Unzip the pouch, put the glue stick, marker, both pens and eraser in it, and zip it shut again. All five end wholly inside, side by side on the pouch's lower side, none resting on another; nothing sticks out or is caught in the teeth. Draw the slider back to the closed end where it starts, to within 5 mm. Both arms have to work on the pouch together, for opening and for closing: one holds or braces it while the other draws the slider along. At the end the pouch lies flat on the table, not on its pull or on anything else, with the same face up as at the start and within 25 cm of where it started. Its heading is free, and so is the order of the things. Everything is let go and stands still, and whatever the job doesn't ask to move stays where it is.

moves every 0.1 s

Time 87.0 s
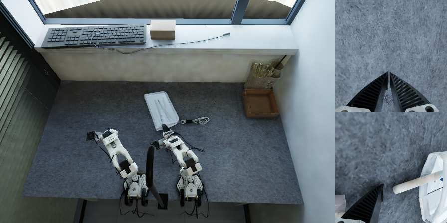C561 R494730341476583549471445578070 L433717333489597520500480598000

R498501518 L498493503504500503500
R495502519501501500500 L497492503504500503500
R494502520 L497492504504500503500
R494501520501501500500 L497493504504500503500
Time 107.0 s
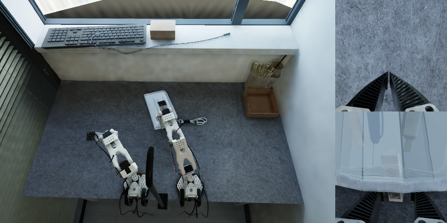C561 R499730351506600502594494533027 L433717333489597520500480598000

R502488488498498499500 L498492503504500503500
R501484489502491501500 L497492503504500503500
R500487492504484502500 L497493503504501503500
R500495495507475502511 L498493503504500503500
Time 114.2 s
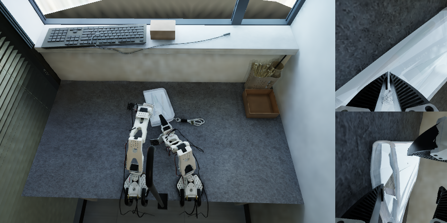C561 R489724358460534585487406531052 L473725379509586551521449583000

R498504496 L503500500
R498504496 L503500499
R498504496 L503500499
R498504497 L504500499
R498504496 L503500499
R498503496 L503500499
R498504496 L504500499
R498504496 L504500499
R498504496 L504500499
R498504497 L503500499
R498504497 L503500499
R498503497 L503500499
R498504496 L503500499
R497504499504498501500 L504500499
R496505501508498503500 L503500499
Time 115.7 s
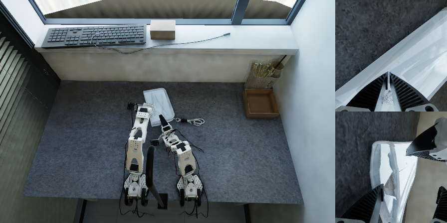C561 R489725359460530587488404527052 L473725379509585551521448583000

R494507504506498502500 L504500499
R491504508506498502500 L503500500
R490502510505498501500 L503501499
R490503509503498500500 L503499499
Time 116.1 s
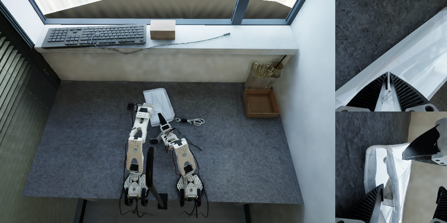C561 R486725363458520589492402518052 L473725379509585551521448583000

R490502509 L503500499
R490505508 L504500499
R491504507 L503500499
R493505506 L503501499
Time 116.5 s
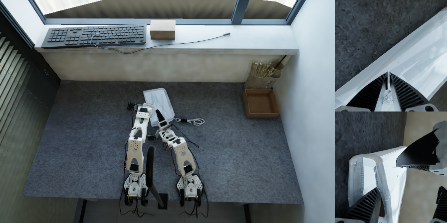C561 R484724367457518589493402516052 L473725379509585551521448583000

R499504504498500499500 L504500499
R504504502498501499500 L503500499
R507505501498502498500 L503500499
R507504501499502498500 L503500499
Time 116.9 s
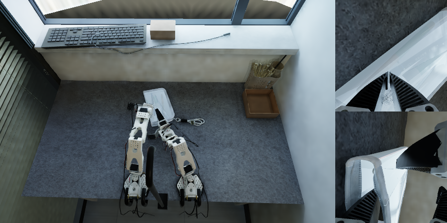C561 R484724368458519589492402517052 L473725379509585551521448583000

R508503502499503499500 L504500499
R509504502499503499500 L503500499
R506503501 L504500499
R504503500 L503500499
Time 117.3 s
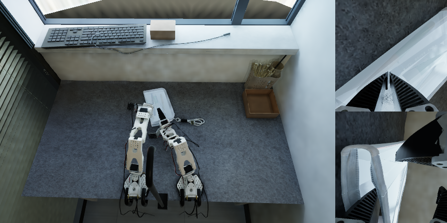C561 R485724369460518590493402517052 L473725379509585551521448583000

R503504500 L503500500
R502504499 L504500499
R502504499 L503499499
R503504499 L503500500
R503504499 L503500500
R502504500 L503499499
R502503500 L503499500
R503504499 L503500500
R503504499 L503500500
R502504499 L503499500
R502504499 L503499500
R504504492 L503499500
R506504485498500498500 L503500500
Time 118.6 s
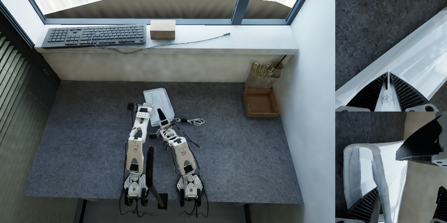C561 R486724369460518590493402517052 L473725379509585551521448583000

R507504478496499498500 L503499500
R507503475496499498500 L503499500
R508500473493499496500 L503499500
R509497473490499494500 L503499500
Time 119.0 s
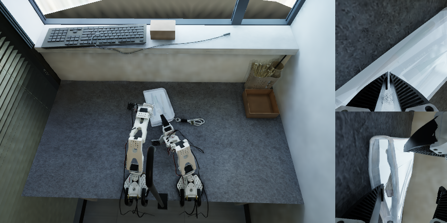C561 R490724358461526588490404524052 L473725379509585551521448583000

R510491481481501491494 L503499500
R512487488474503488494 L504500500
R516485496474506490492 L503500500
R522490502472510491494 L503500499
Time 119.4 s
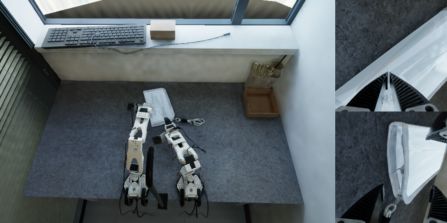C561 R497722353474566570478425563044 L473725379509585551521448583000

R530495511470517494490 L503499500
R537502517467523496493 L503500499
R537509516467522496491 L504500499
R532508515470520498494 L503500499
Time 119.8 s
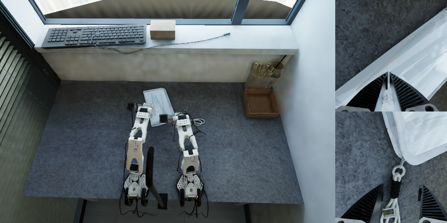C561 R512721360496593537499463593033 L473725379509585551521448583000

R523506511479514499494 L503499499
R517505507486510499500 L503499499
R507504503492505500500 L503499500
R502504501 L503499500
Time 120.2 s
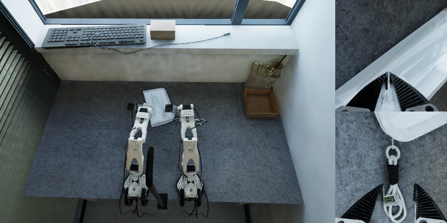C561 R518723362500598521511479597029 L473725379509585551521448583000

R499503499 L504498500
R499503498 L504498500
R499503498 L504499500
R499504498 L503499500
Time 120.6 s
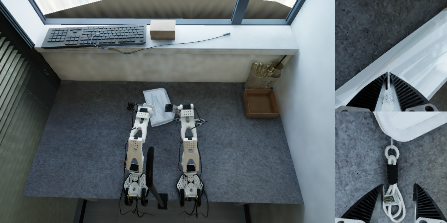C561 R518722363500598522511478597029 L473725379509585551521448583000

R499503498 L504499500
R500503498 L503499500
R499504498 L503499500
R499504498 L503499500
R499504498 L503498500
R499504498 L503499500
R500504498 L503499500
R500512498495500500500 L503491500
R501521497493500500500 L502482500502501500500
R501525497492500500500 L503475500504504502500
R501524499494500500500 L504468500505508503500
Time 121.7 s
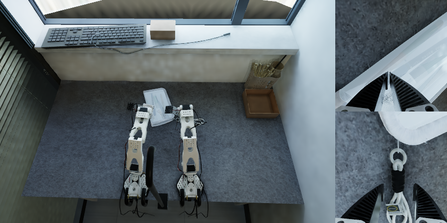C561 R518729362500599514511487598029 L473724377508589546524454585000

R501523499497501500500 L508474497505518508500
R501517500 L512483494504526512500
R500511497 L516489488501535516500
R501505498 L517491485501541518500
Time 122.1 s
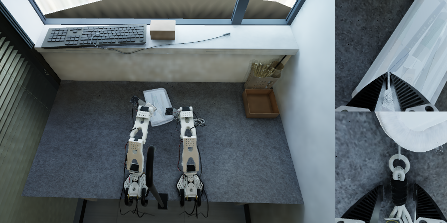C561 R518734362500599514512486598029 L477721374509590542560461570000

R500504498498500500471 L518491484502542517500
R500504498498500500471 L518491484501543516500
R500498498501501500484 L517491486501541514500
R499492498503502500489 L515491488502538512500
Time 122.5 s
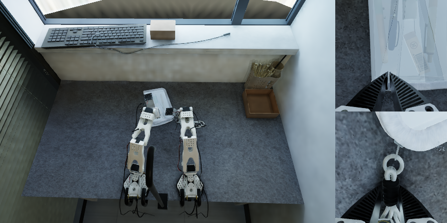C561 R518734362500599514513486598011 L485722366508595531597485520000

R498494496511505502490 L513494492503530508500
R497497497521509504490 L511499495504523505500
R495500492525512506490 L507506498503513503500
R494500490529513509490 L505512499501504500500
